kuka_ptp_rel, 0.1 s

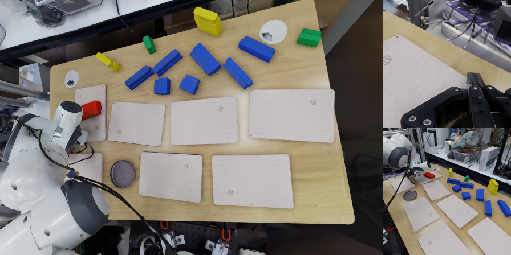R joints 24 64 30 -77 48 124 49, 367 653 25, -59 68 -43, 73 68 8, 2. Camera 459 -199 700, 9 28 -95, 7 -96 -28

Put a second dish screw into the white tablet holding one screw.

PTP_REL {A1 -0.04, A2 -0.16, A3 -0.02, A4 0.09, A5 -0.06, A6 -0.08, A7 0.17}
GRIP(17.1)
